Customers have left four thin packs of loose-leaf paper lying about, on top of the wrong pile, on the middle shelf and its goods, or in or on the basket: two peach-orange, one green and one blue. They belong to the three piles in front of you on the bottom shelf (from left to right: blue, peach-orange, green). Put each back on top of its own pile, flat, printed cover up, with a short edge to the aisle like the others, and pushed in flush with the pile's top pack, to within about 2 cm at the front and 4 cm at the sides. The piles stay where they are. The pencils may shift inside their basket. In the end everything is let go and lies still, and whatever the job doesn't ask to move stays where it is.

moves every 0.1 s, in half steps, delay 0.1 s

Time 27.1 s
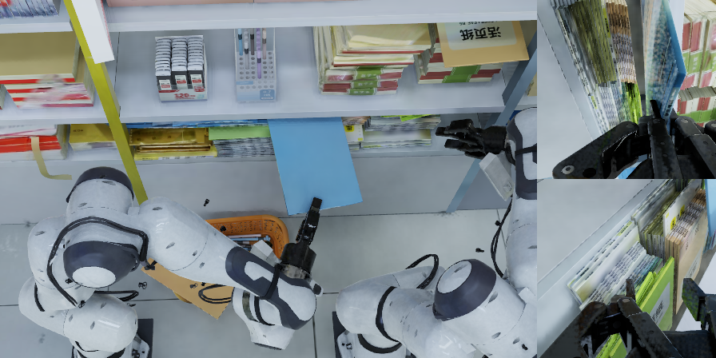C562 R601834461432559543441421515048e590762331 L526845423532494595514402489007e426758370

R510486491493494482500 L485510441503498512494
R510486491495496482500 L486510457505498518494
R510486491495496482500 L486510459505498522494
R509482488493494480500 L484510463509496530494
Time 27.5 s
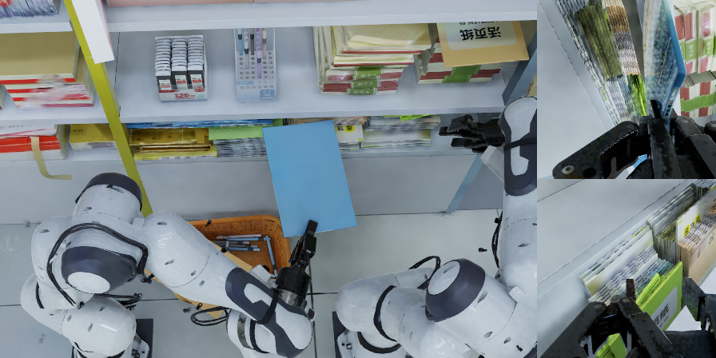C562 R602832459439570537430431515048e586761331 L523847411532495595526404486007e428758368

R513478489493494476500 L480510467510494537494
R512472491491494470500 L475512473512492545494
R512470491492492468500 L475514477512492551494
R512470493492492466500 L475512481511492553494e501498484
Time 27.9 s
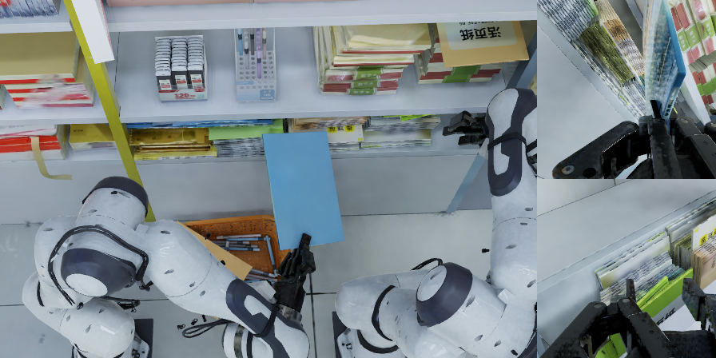C562 R605826457454584528415449514048e582760330 L518850404528497596558421480007e430758366

R514470495492492466500 L473512483511492553494
R512468493494494466500 L471510485513492553494
R510466492494494466500 L471508487513492553494
R513468489496494464500 L469510488511490553494
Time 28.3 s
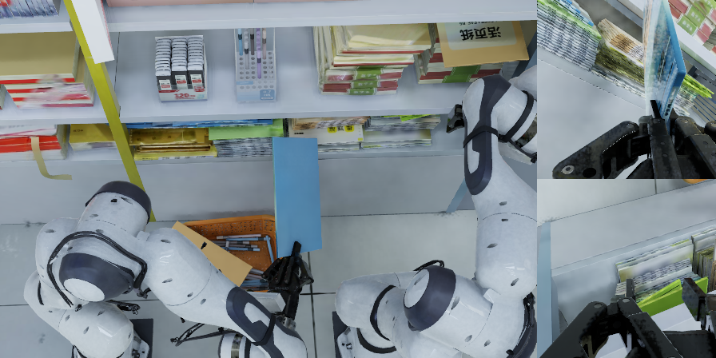C562 R607820456475595521404473510048e578759330 L512852400524499597586454478007e430758364

R512466491498494464500 L469508488509490553494
R510466491500494464500 L468506490509490553494e500500490
R511466489502496464500 L468504494511492553494
R510468491502496462500 L466502502511490553494
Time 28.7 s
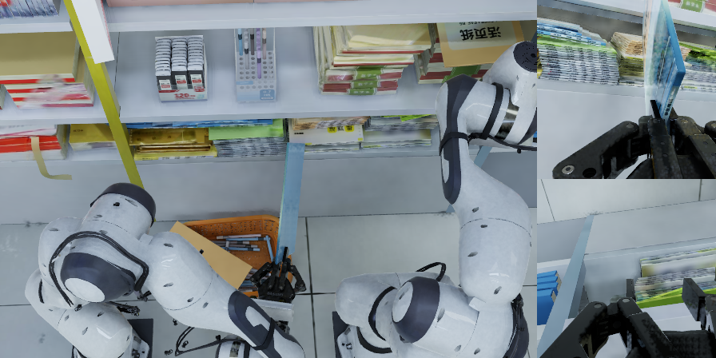C562 R609814454500598519400499505048e573760327 L506854398517499599598494483007e431758364

R510468494504494460500 L463504510509488553494
R508468502504494460500 L465502514507486552494
R508468506504494460500 L465500514507486552494
R508468506506494460500 L467494516507486552494
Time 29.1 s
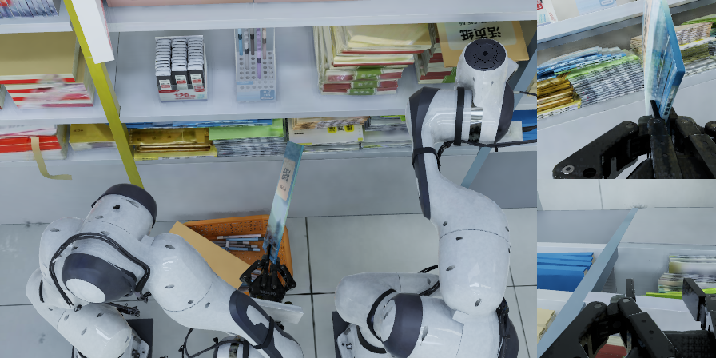C562 R610807454527594521404528500048e569762323 L498854401508498600594534493007e432759364

R508466504508492460500 L469492519507484552494
R508466502510492460500 L471490521505484552494
R508466502510492460500 L473488521505484552494e502500500
R506466504510492460500 L473486521504484550494
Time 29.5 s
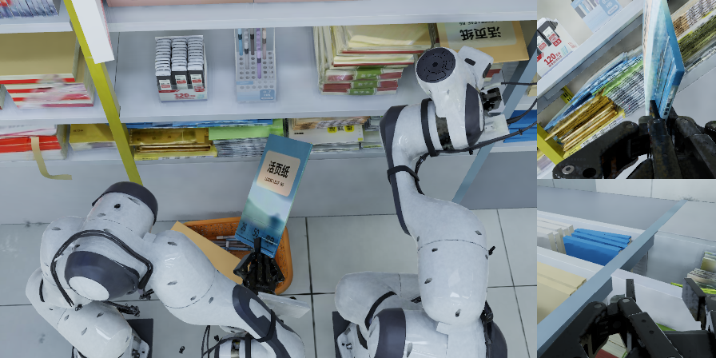C562 R611801455551581528416555496048e564764318 L492852405498495600572569505007e432759365

R506466502512490463500 L469482519504482550494
R506466500514490465500 L471484519502482548494
R504468500514490469500 L471484523502482546494
R502472502511492473500 L475488527500484538494
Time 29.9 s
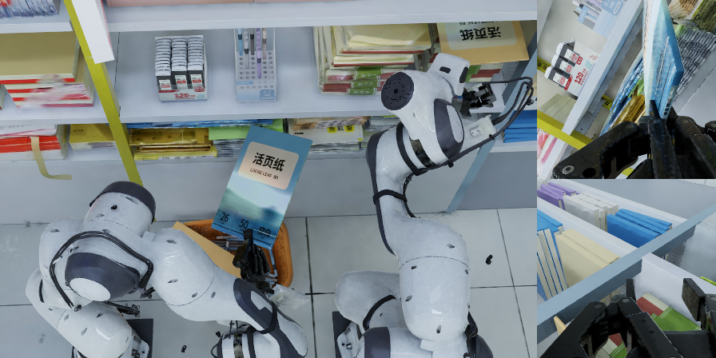C562 R612795456566565536431573495048e560768313 L486849409489491599545588513007e432759365

R502474502509492478500 L477492525499486528494
R502476500509492480500 L479494529497488524494
R502476498509492482500 L478490535499486522494
R500478498511492481500 L478488545497486520494
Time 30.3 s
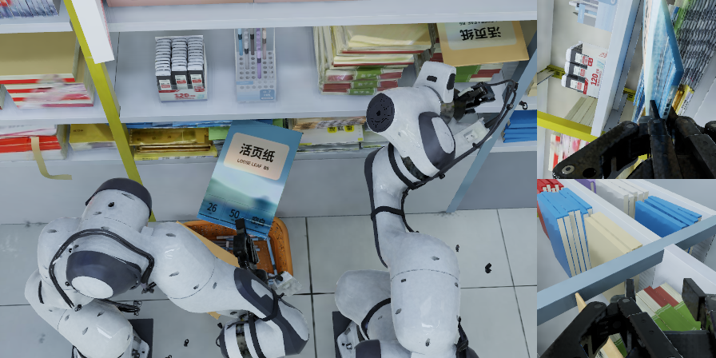C562 R612791456574552543444583495048e557771309 L481847415481488597522596516007e431759366

R500476500511492481500 L477490553497484518494e488494497
R500474498511490479500 L475484569495482514494
R500470498511490477500 L472484577493480512494
R498466496515488475500 L468484591492478510494
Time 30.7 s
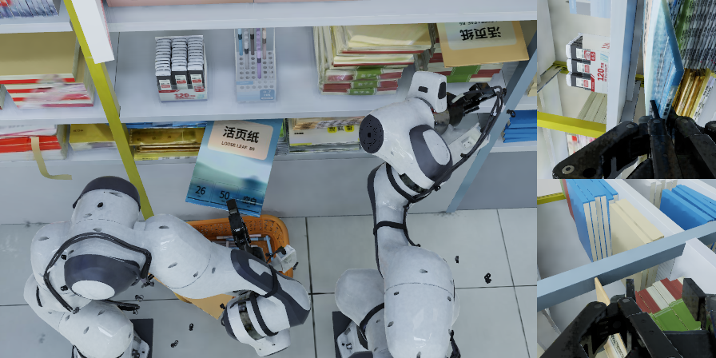C562 R612786456577538551457590497048e554776305 L475845427469488594508599515007e428757366

R496466496515486473500 L463484598490476509494
R496466494513486475500 L463486594490478506494
R496468496513488481500 L466486586492482502494
R496468498511490483500 L473488569494488502494
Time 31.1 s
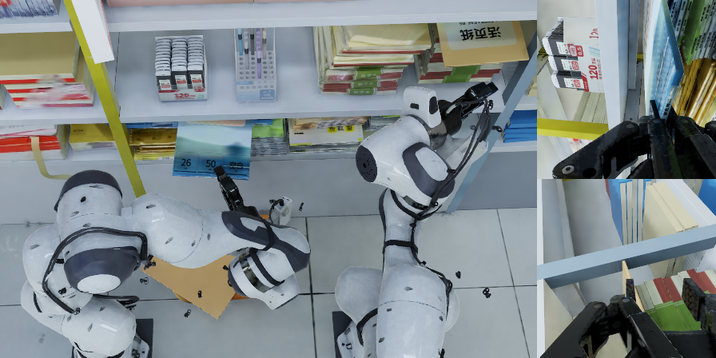C562 R612780455578519560475597502048e550782300 L467841446453493588501600509007e424756368

R496470498511490483500 L475490561496490502494
R496478498509492488500 L482492549498494500494
R496482498506494492500 L484494545498494500494
R498488498502496496500 L488502543496496500494
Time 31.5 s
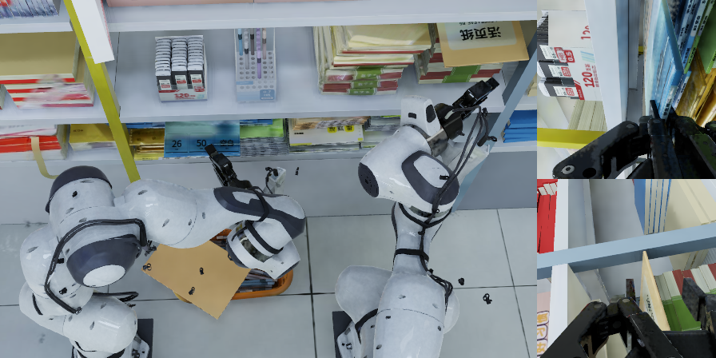C562 R611775454576508565485599506048e548784298 L462839458447495585499600506007e422756371

R498492498 L490504546496496500494
R498496498 L492512548
R496494500 L494516546496498500494
R496496500 L500522538
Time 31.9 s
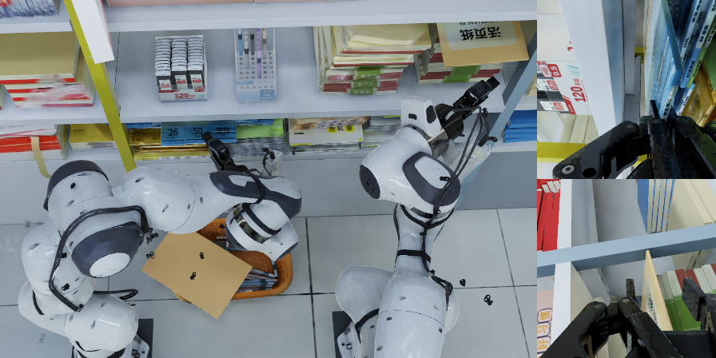C562 R611775454575507565486599506048e548785298 L459841467445497583499600503007e422757375

R496494500 L502522532498502500494
R498496500 L503512516500502500520
L500504502500500500520
L493500474498500500518
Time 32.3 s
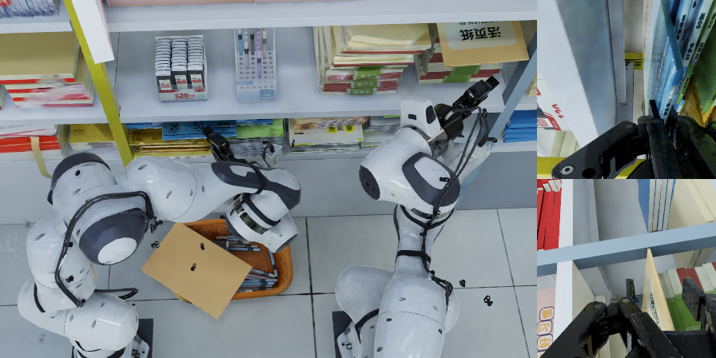C562 R611774454575506566486599506048e548785298 L460843472445498583499600502018e423758378

L485502447496500500509
L479502435
L477502441496502498500
L483506469496500498474
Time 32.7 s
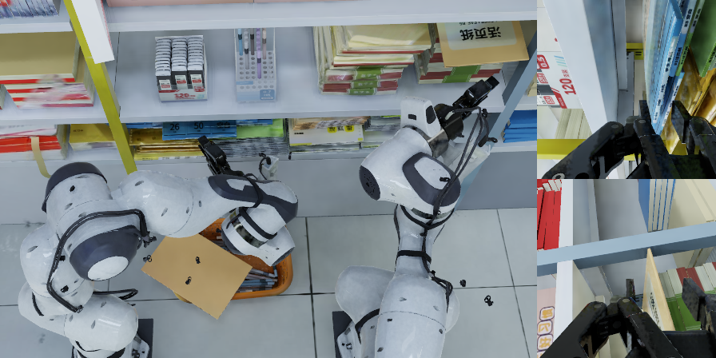C562 R611774454575506566486599506048e548785298 L457843462445499584499600500027e421756372

L492504490498500498474
L500504500500498500478
L498506500500498500487
L499504522
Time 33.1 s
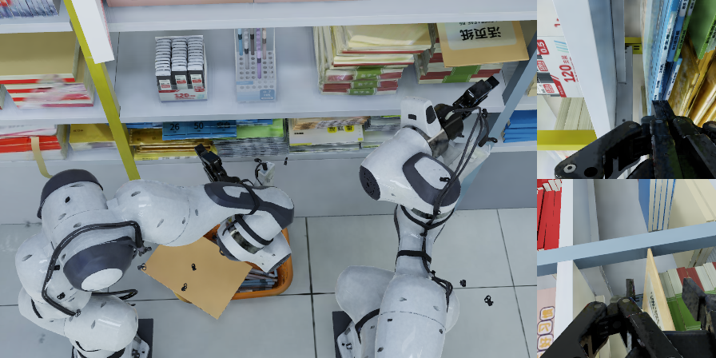C562 R611774454575506566486599506048e548785298 L455843460445500583499600500001e420756369

L502502544
L499504560
L499506560
L500504548
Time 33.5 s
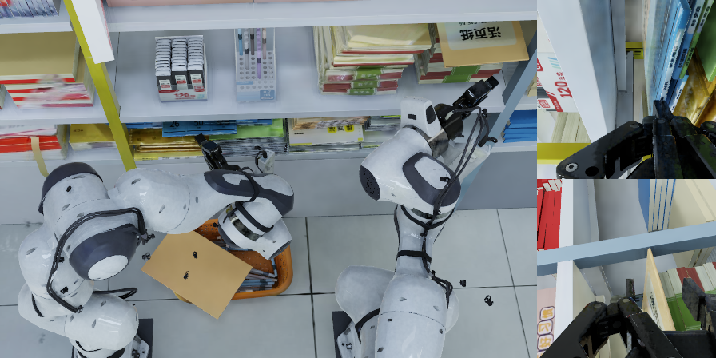C562 R611774454575506566486599507048e548785298 L455843468444500583500600500001e421756373

L498502542
L497504530
L497504522
L500504510
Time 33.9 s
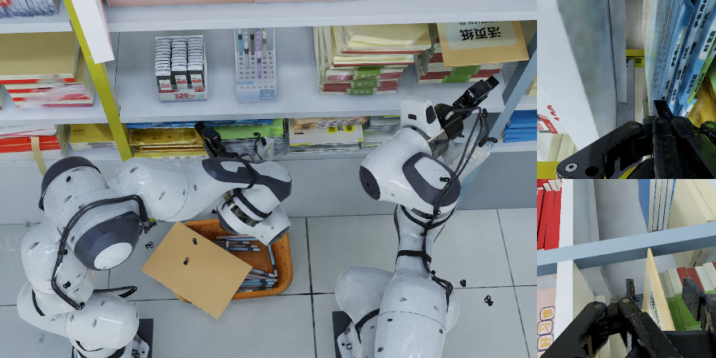C562 R611774454575506566486599507048e548785298 L455842476444500583500600500001e420757377

L502504504
L502506502
L500506502
L500506502
L500504502
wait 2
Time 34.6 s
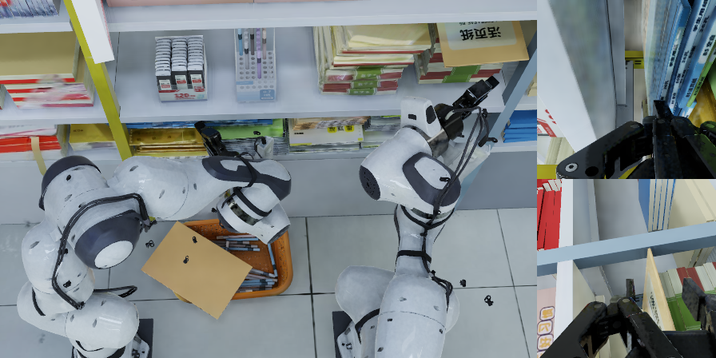C562 R611774454575506566486599506048e548785298 L455843476445500583500600500001e420757377

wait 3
L502500464
L503500430
R493502512498496496500 L490510419498490494500
R487504525496492492500 L475522437495480486500
R480508535496492492500 L458536460491470480500
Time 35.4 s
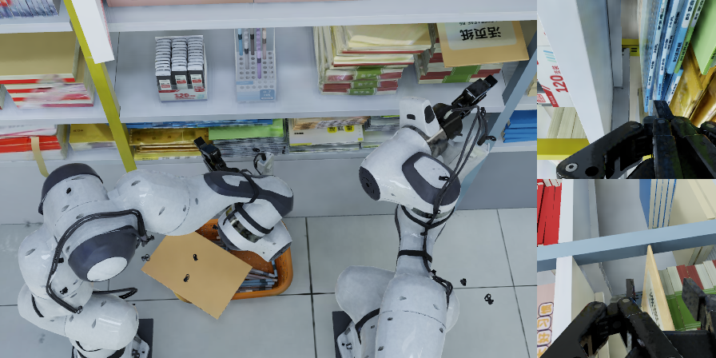C562 R610774456574505567488599505048e549784299 L454845464442503581503600499001e420756372

R474508535496492490500 L454536460491470478500
R462510530497492488500 L442528457493470478500
R461516526499492488500 L430520461495472478500
R465516518500494490500 L435510469499478482500
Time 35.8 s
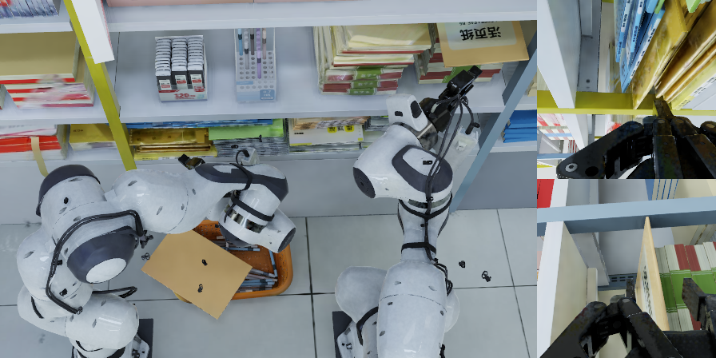C562 R603777463569502572496600502048e550779302 L443852456427518566520598496001e420756370

R473514511502496494500 L453506474501484486500
R486506503 L479502483500492494500
R496502500 L494500494
hold
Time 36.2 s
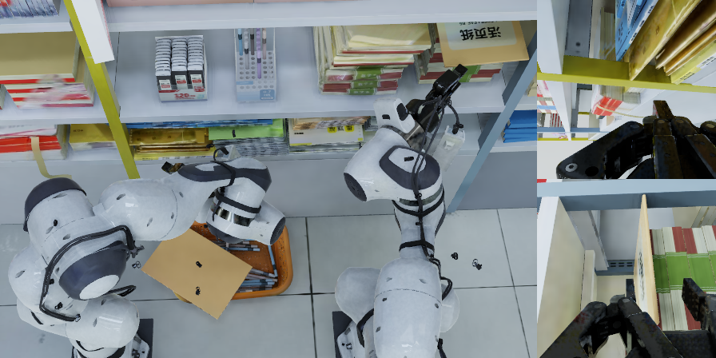C562 R599779465567499574499600502048e550778304 L435853452423524559528596498001e417754364

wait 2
R499498518500502498500
R496496540502502496500
R495494552
R498494546
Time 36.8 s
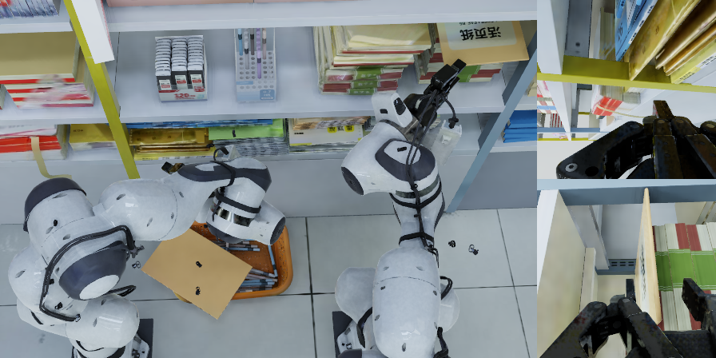C562 R598779472568497573501600503048e551773308 L435853452422524559528596498001e417754363

R499496528502500498460
R499498520502500498460
R499500512500500500460
R500496508500500500466
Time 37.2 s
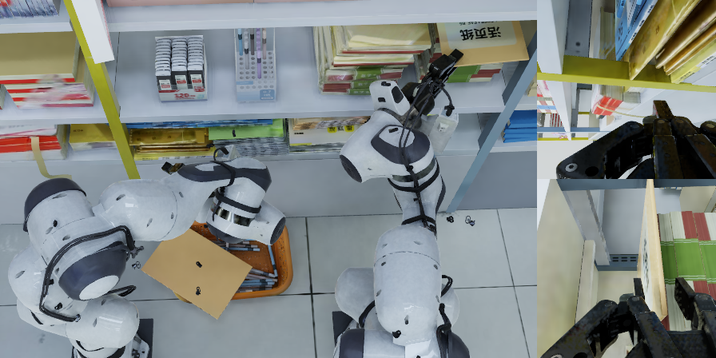C562 R598778476568496573501600504030e552768314 L435853452422524559528596498001e417754363

R500498502500500500476
R500500500498500500485
R500498500500500500494
R500496500500500500494
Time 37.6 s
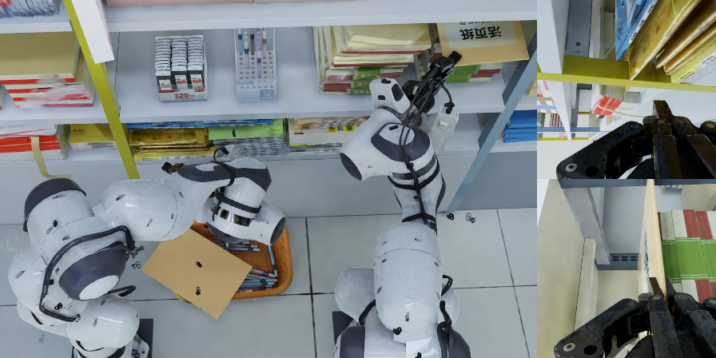C562 R598778477568496573502600504006e552768314 L435853452422524559528596498001e417754363

R500496500500500500494
R500496500
R496488498
R490478494504500500494
R487468489506500500494e489512487
R485466487506500500494e487514487
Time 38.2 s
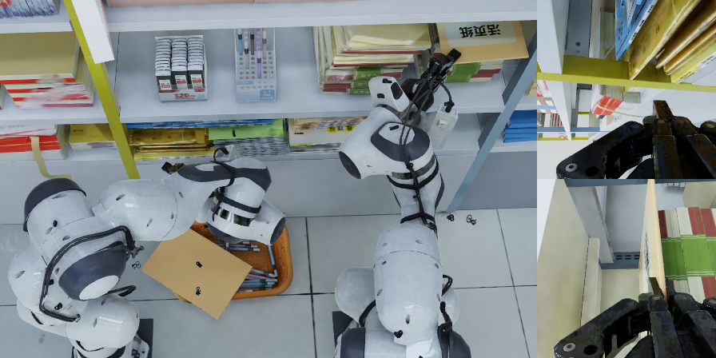C562 R596774476568495574501600506006e552768314 L435853452422524559528596498001e417754363

R492480494
R498492498
hold
hold
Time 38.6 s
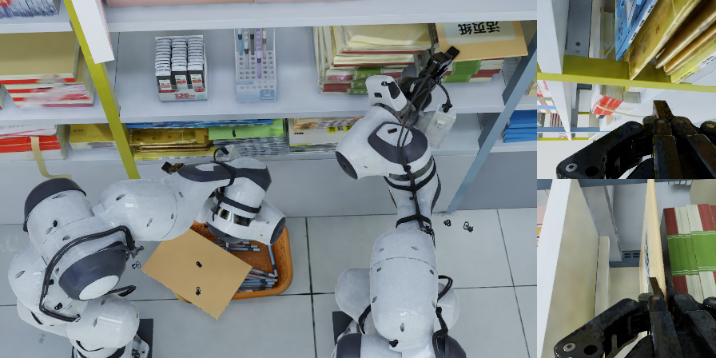C562 R595772475568494573501600507006e550770312 L435853452422524559528596498001e416754363

hold
R473490489510510504494 L479502487498486492540
R443480479517520511494 L457504472497474484540
R424486456517524515494 L448500465497468480540
R433496443513524517494 L450496463499470482540
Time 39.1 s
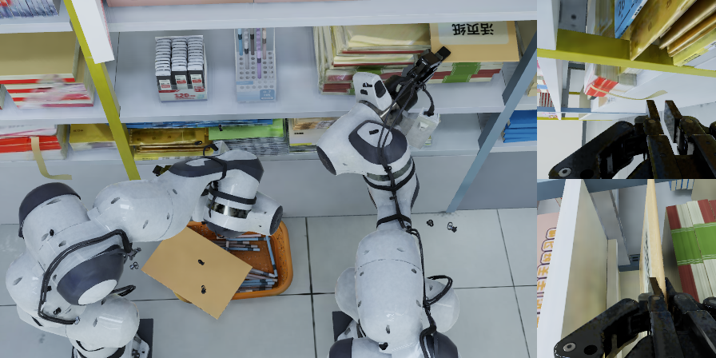C562 R588770472574492567496599515006e548771311 L429853448418531548535594501018e415753360

R448502425507522514494 L450494460503472484540
R448506417505520512494 L454492462507474484540
R460508408503520512494 L456490460509474486540
R469510400504520510494 L458490460511474489539
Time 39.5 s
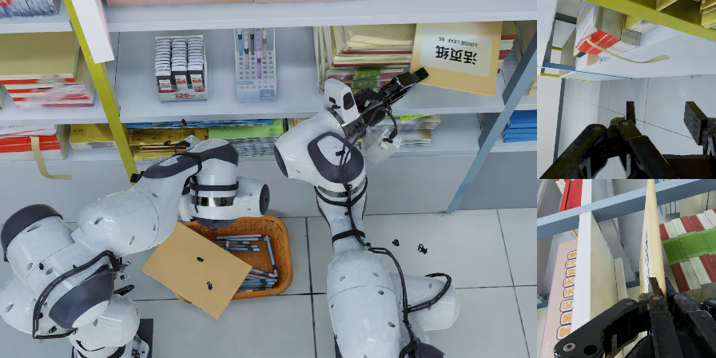C562 R575770455585498553488596524006e548779304 L417851438413541529546588515058e411753349

R479518401502520510494 L462490464511474489530
R487522401500522508494 L464492466511474489521
R500528412496522508494 L469492472507476488512
R506532424494518506494 L473494477502478490500
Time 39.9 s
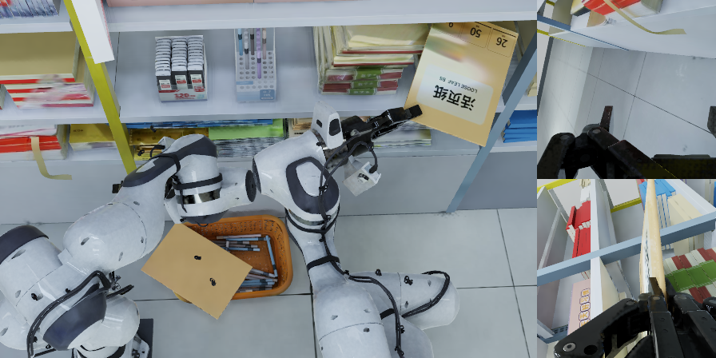C562 R573774434592503539486596526006e550787296 L410849431413547515549582530088e408753341

R515538439492516506494 L475494481502480490500
R517544443490516506494 L477494481503482488500
R519560445486516509494 L477492475505480486500
R519574443481516511494 L473490471505476484500
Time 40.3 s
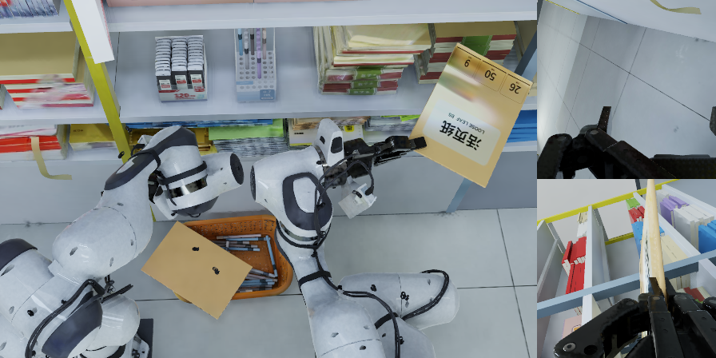C562 R576782424595510528484596521006e552791293 L406848427416553505551577538088e406754336

R517588447476516509494 L476488465507474482500
R512594453474514507494 L480486463509474480500
R503586474476510505494 L488486463511478485500
R497574488478506503494 L494486468511480487500
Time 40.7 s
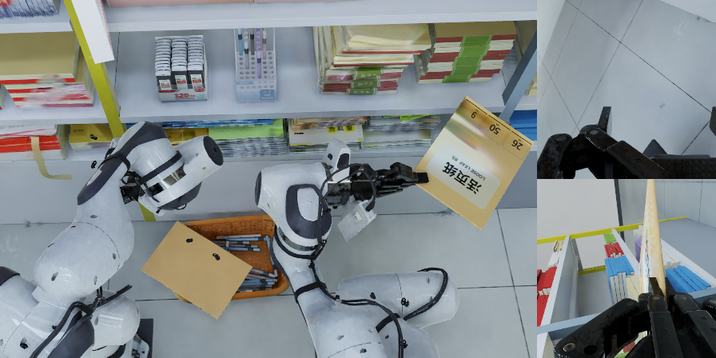C562 R579803413597521514478598504006e554790293 L401845419425566493553566554088e403757326

R490560502482504501494 L499488476507484488500
R488552507484502499494 L497488480505486488500
R485542515488498497494 L497488486502488490500
R485538517490498498494 L499490488502488492500
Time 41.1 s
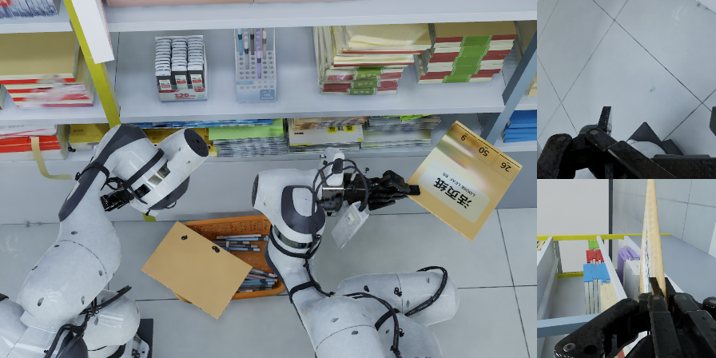C562 R577813414597523510478597493006e553785297 L401843415432572489552559561088e400760319

R483532523492496498494 L500490490500488492500
R481530527494494496494 L500488490502488490500
R472524539496490494494 L498484490503486488500
R468522542496488492494 L499484488503484488500
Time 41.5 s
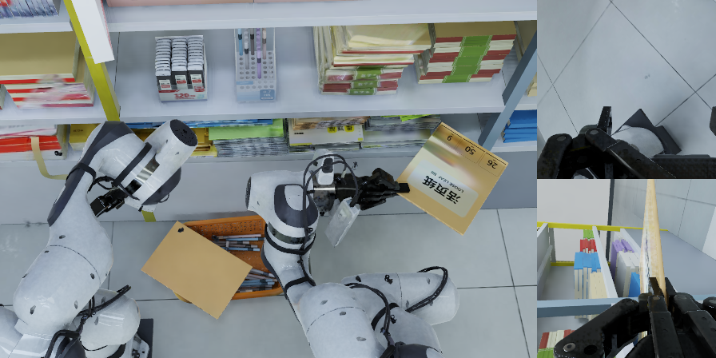C562 R572821421597521515481597486006e549778304 L402840413440578484551553568088e399762316

R464518548498488492494 L501484488503484486500
R464518548502488492494 L503484488503486486500
R461516550504484490494 L501484486503486486500
R460514548504484490494 L501484488503486488500
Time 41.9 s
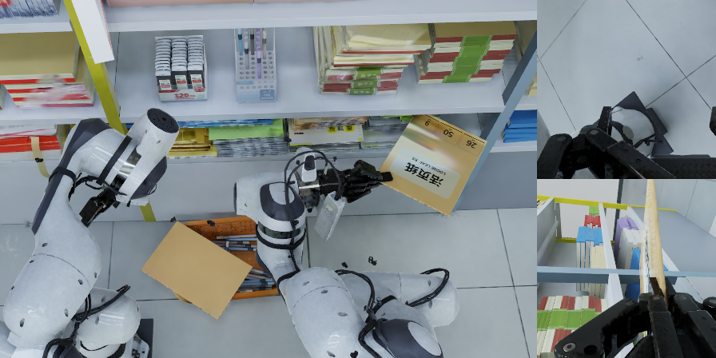C562 R565825430596516524487598485006e544774310 L402838410449584480549547573088e398763313

R458514548504484492494 L502484490503484486500
R454516550504482492494 L503484486503484486500
R451518552506480492494 L503482486505484484500
R452520548508480494494 L505484486505484486500
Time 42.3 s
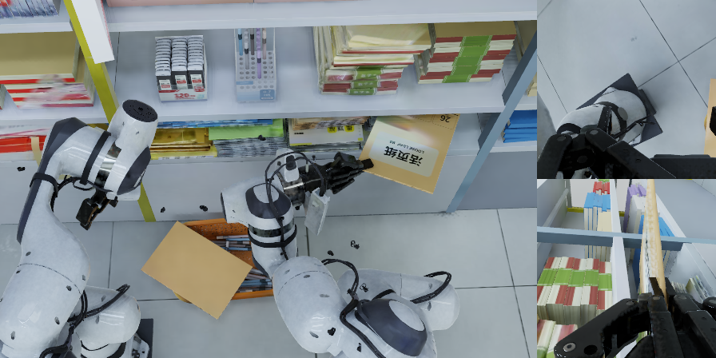C562 R554829441592509539495599487006e538770317 L403834408463590478545538580088e397766309

R448516547508482496494 L505484486505484486500
R448514547508480496494 L505484488505486486500
R444516547510480496494 L507482488507484484500
R444518545512478499494 L507480486507482484500
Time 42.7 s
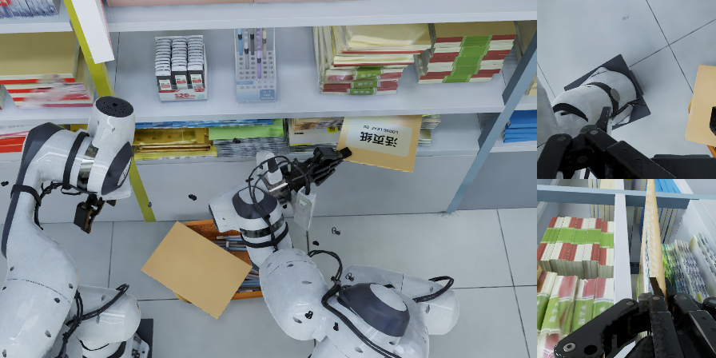C562 R544832450586506551498600492006e533769322 L405831406475594478541531586088e397769305

R444518543510478498494 L509480488505484484500
R446516539510478498494 L508482490505484484500
R454516534510482498494e464518506 L508484492505484486500
R458516532508484498494e462522504 L506484492507486486500
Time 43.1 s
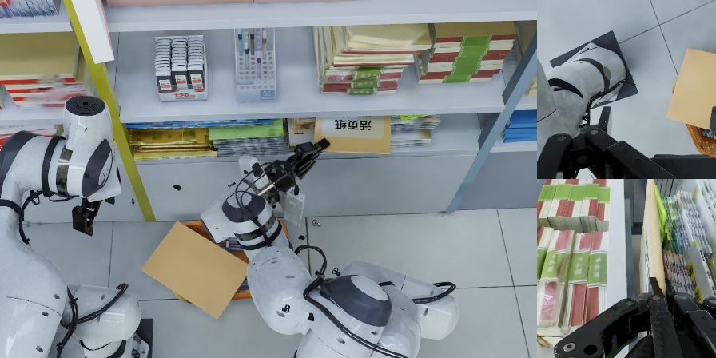C562 R532836459576501565499600500006e527771325 L407827404489598481534522591088e396773301

R468514530508488496494 L502490494504492492500
R475516527506490496494 L498498496
R484520531502494498494
R490520538
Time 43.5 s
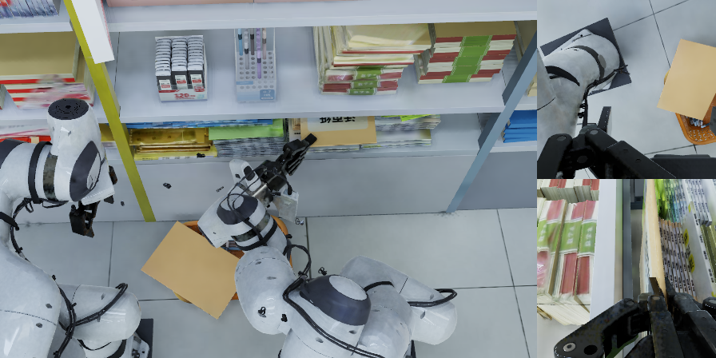C562 R525840465570497572500600503006e520775327 L408826402496598483531517593088e396775298

R498518538
R500516534498500498494
R501508516498500498520
R502500502500500500520
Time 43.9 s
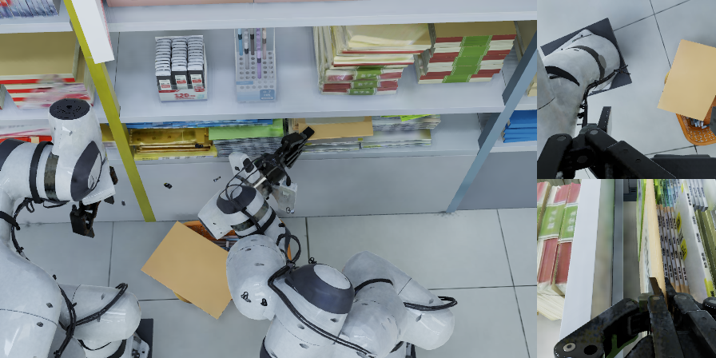C562 R524844472570498572501600502007e515776332 L408826403495598483531518593088e397775298

R529496471500500500519
R559494447500500500509
R573500436496498500500
R569504441
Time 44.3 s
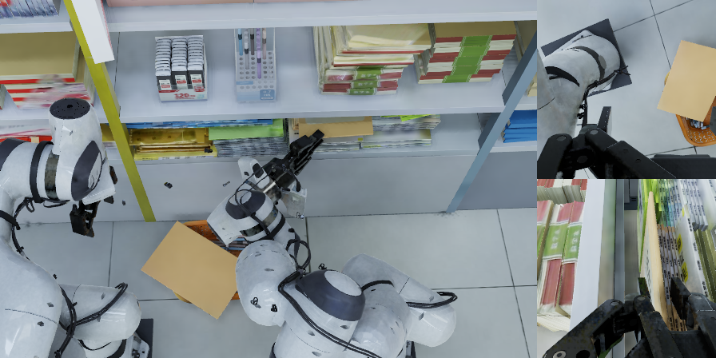C562 R533843464569498572501600502027e520774327 L407826403495598483531518593088e397775298

R542504470498500500474e532498468
R514502491498500500474
R500498502500502500477
R506502498498502502487
